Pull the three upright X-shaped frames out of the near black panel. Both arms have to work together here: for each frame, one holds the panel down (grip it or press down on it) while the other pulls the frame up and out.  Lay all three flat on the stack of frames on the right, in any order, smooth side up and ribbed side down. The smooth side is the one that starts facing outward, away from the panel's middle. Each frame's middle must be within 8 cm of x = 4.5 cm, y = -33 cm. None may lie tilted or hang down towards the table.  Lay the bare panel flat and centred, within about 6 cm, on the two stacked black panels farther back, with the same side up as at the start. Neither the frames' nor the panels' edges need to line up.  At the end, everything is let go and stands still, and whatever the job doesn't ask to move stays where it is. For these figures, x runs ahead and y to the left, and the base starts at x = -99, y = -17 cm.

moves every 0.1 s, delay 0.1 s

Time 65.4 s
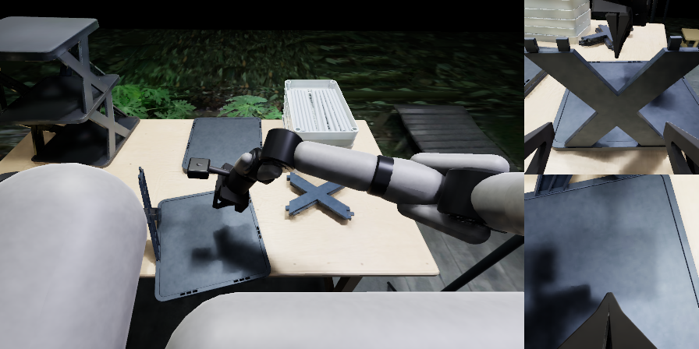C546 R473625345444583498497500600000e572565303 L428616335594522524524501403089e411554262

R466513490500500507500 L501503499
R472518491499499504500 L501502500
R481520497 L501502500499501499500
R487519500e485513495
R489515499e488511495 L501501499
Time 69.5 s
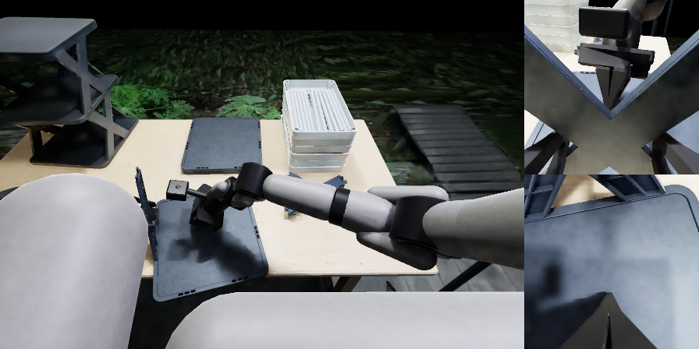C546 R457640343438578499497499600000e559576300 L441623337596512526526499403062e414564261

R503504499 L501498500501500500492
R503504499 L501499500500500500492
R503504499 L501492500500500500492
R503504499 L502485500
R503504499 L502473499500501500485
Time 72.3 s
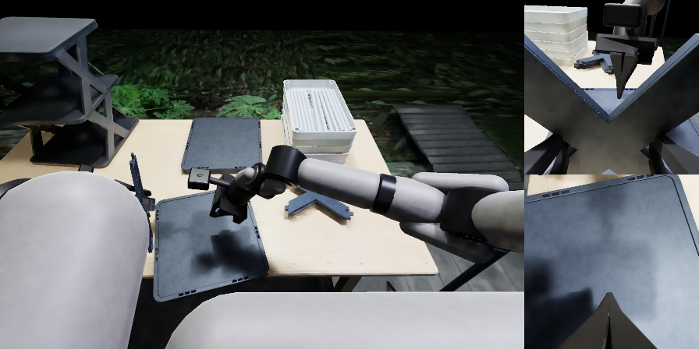C546 R474628341440580500498498600000e576570299 L442612336596512524525499403057e410552260

R527485502503498500500 L518496504498502510490
R535484503504498500500 L524493503498505512490
R525489502 L513491505500503508490
R523487501502499500500 L514493504499503508490
R524483500503498500500 L519498501498503511490
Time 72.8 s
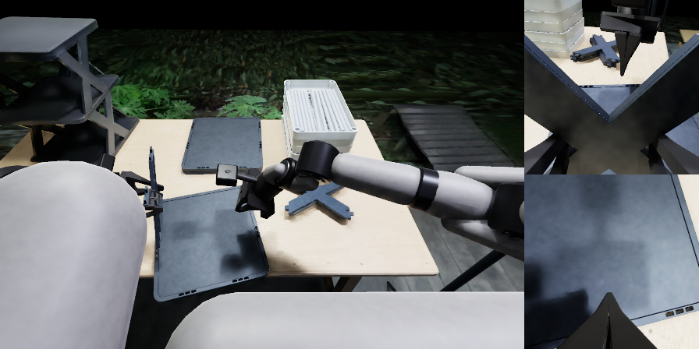C546 R488626342442581503497494600000e588564297 L449611339594525522523500403057e410545260

R533482502504498500500 L524495502498504512490
R524487503503499500500 L514493504499503508490
R524487501502500500500 L514493503499503509490
R525484499503499501500 L519497502498504511490
R533483500504500500500 L524494503499505512490
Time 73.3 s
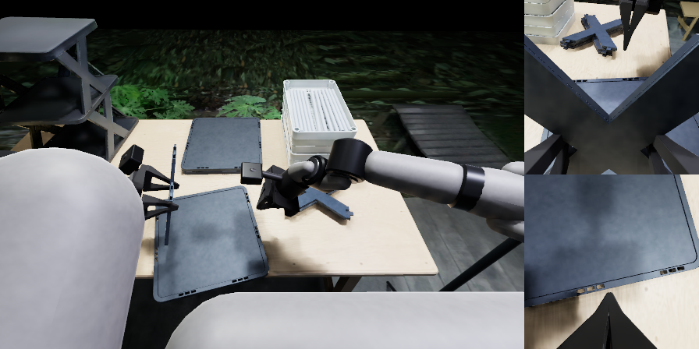C546 R501622342443582505496491599000e598557292 L458611340589542516518499402057e409539261

R525488502 L515493504500503508490
R522487499502501500500 L517494504500503508490
R524485497502501502500 L521498503498503511490
R533485497502502501500 L527496504499504512490
R525490500502503500500 L519493505501503508490
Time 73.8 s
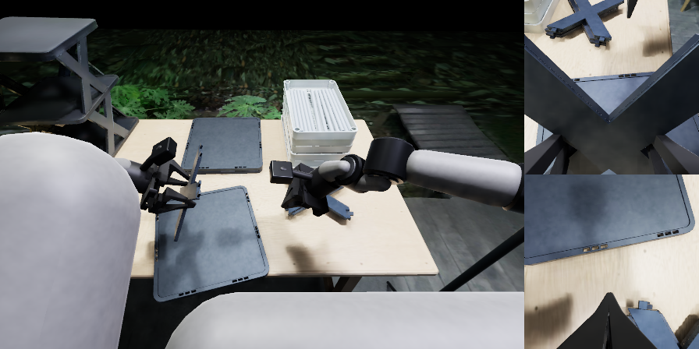C546 R517620341444582508498489599000e608550284 L467610341581558511514499401057e410535262

R521489496502503500540e514488483 L520497505500503508490
R522488493502504502540 L524501505499503511490
R532490492502505501540 L533498506500504511490
R524494495501504500540 L524495505501504507490
R521491495501504501540 L523498506500503508490
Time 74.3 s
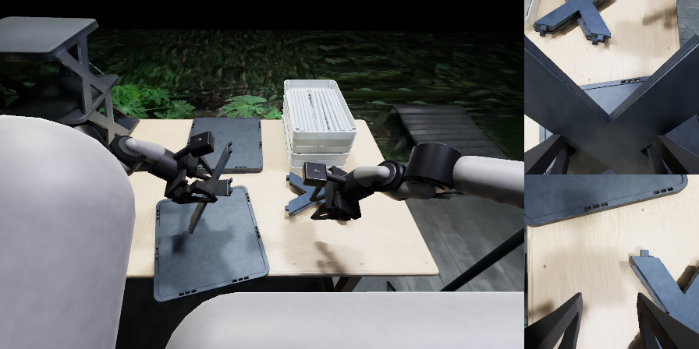C546 R532619338446583514506487599051e615542274 L478610344571571507509500400057e411537266

R522488493502505502532 L527502507499503511490
R532490491501507501516 L538500508500505511490
R523492495501505500505 L529497506501504506490e508517516
R520492494501505501500 L528498506501504507490e511517518
R522490492502506502500 L529503507500503511490
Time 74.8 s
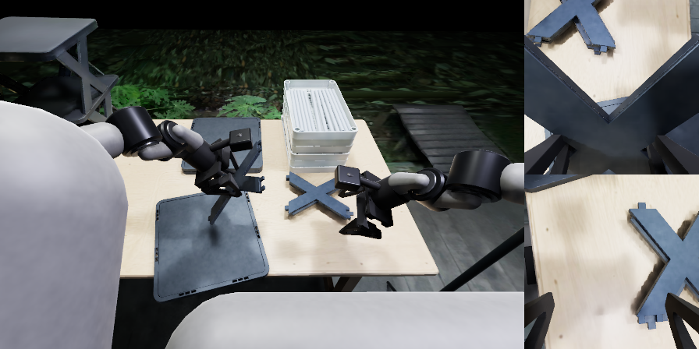C546 R546618335448583520516487598090e619532265 L490611349558581505506501400057e416543275

R531491490501507501500e501469480 L539503507499504512490
R520494494500504500500 L527497507501504507490
R518491500502504500500 L525497509501503507490
R520488502503505501500 L527503510500503511490
R526491496502506500500 L538503510500504512490
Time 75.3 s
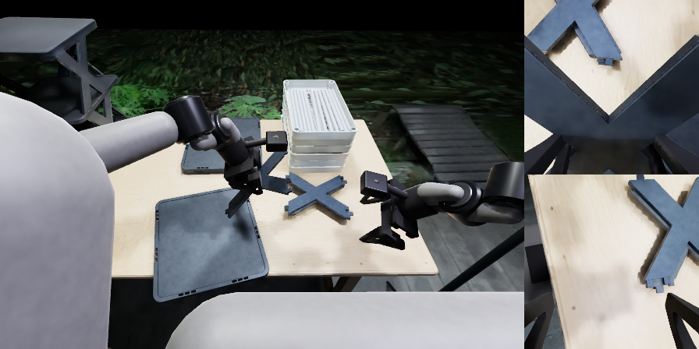C546 R558617330448582524524488596090e620524259 L502614352543590502502501400057e425549286

R516493498501504500500 L529497507501504507490
R513494499501503501500 L526497509501503507490
R514493499501504501500 L526503510500502511490
R519494497501505500500 L537503510500503513490
R512494499501503500500 L530496506501504507490
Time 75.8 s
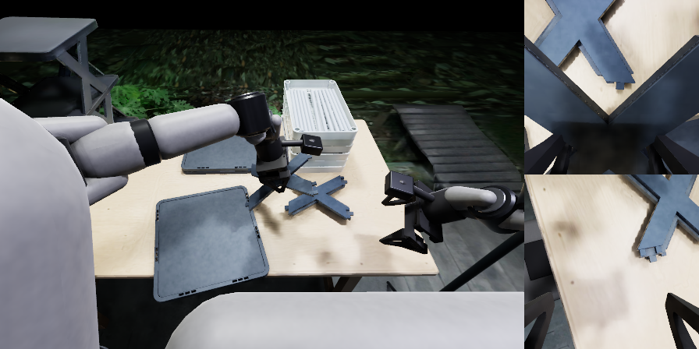C546 R568616328451582528531487594090e620518254 L516617356526597500498500400057e441549299

R509493500501502501500 L527497508501503507490
R509493499501503501500 L525506510500502512490
R513495498501504501500 L535507509500503513490
R512495499501503501500 L540508506501504512490
R511495500501503501500 L533514507502502513490
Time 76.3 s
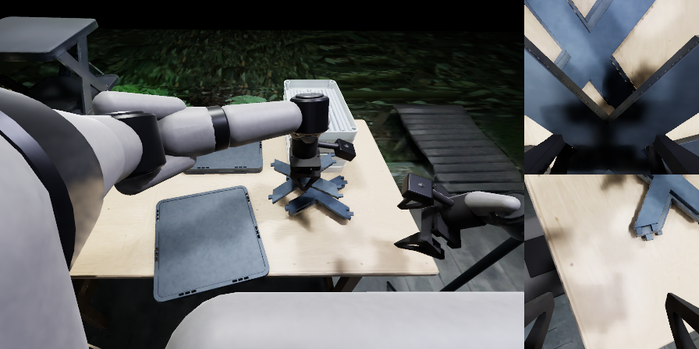C546 R575615326452582530536487593090e619514251 L530620361508600500493500400057e463547308

R508494500 L528518505501501513490
R508494499501503501500 L524521504500501510490
R510495499501503500500 L522525503500501508490
R509495499 L514526500500501504490
R508494501502502501500 L508523498
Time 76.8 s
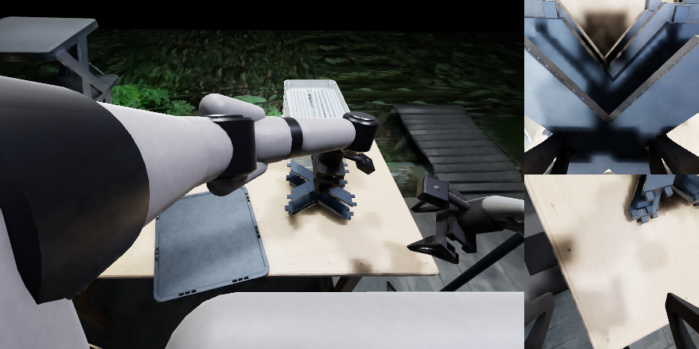C546 R581615324454583532539487591090e618512248 L540631365489599502493501400057e489548309

R505495501501502501500 L503512500
R505496500 L500504501
R503495502501502501500 L501499501500501500514
R503495501 L501498502500501500512
R502495501 L501490502500501500509
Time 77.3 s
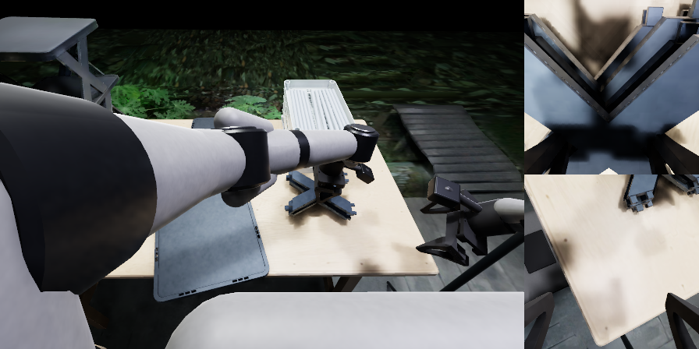C546 R584615323455583533542487590090e618510247 L541637364488599500493500400063e492551308

R502495502501501501500 L500483501
R501495502 L501474498
R500495502501501501500 L498474495
R500495502 L496476496
R499495502 L496486498
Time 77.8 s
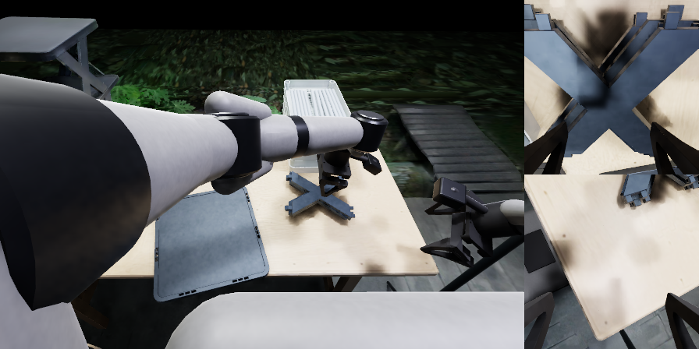C546 R586615323455583534543487589090e617510247 L542627364489599502491501400067e490547309

R498495502 L496489498
R498495502 L497489496
R498495503 L498488496
R499495503501501501500 L498489497
R498495503 L498491497
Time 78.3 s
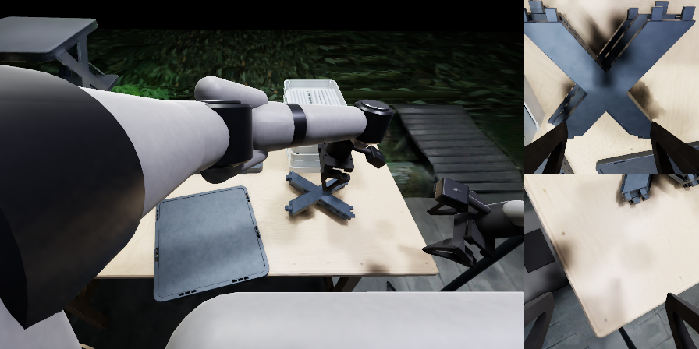C546 R587615323455583534544487589090e617509246 L542621363489599502491501400067e487543310

R498495502 L498492497
R498495502 L498492497
R498495503 L498492497
R497495503 L497495498
R497495503 L498498498
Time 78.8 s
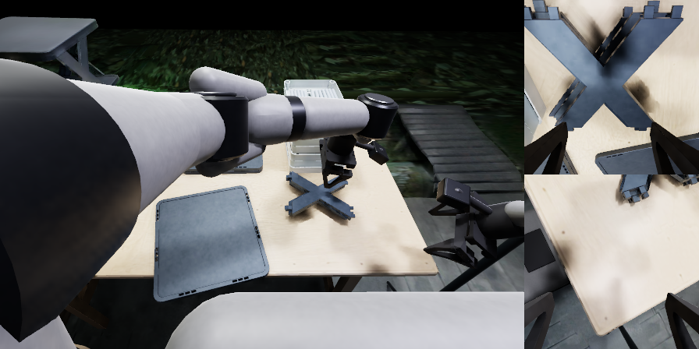C546 R588615322455583534544487589090e617509246 L542618362489599502491501400067e486541310

R497496503 L498499498
R497497502 L498500498
R498497502 L499500498
R499498501 L498500498
R499498501 L499499498
hold
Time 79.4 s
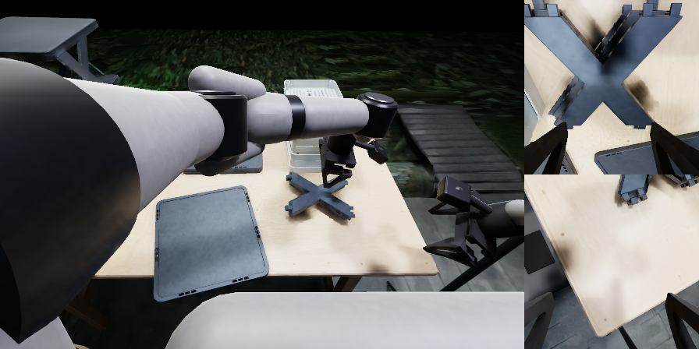C546 R588614323455582535544487589090e617509246 L542618362489599501492500400067e485541310

hold
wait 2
L486500496500497493492
L473499493500494485492
L458501497500491482490
L451506497499490483500
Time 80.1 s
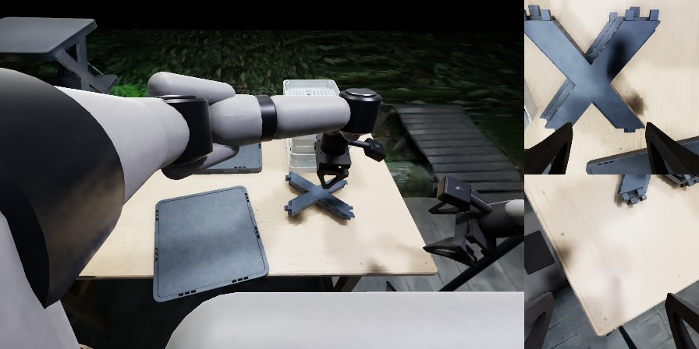C546 R587614323455582535544487589090e617509246 L538616358503600501494501400058e472544309

L456506493498491483500
L460504492499492482500
L462503492499492481500
L460505492499492482500
L460506491499492483500
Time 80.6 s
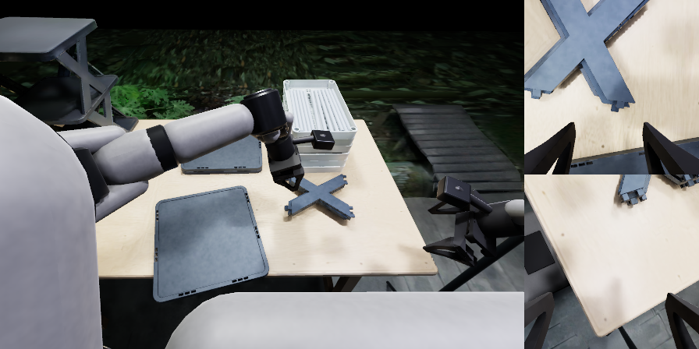C546 R587614323455582535544487589090e617509246 L519615355535594501509497400054e441556297

L462505490499492483500
L462505490499492482500
L462506490499493482500
L462506489499493482500
L463505489499492482500
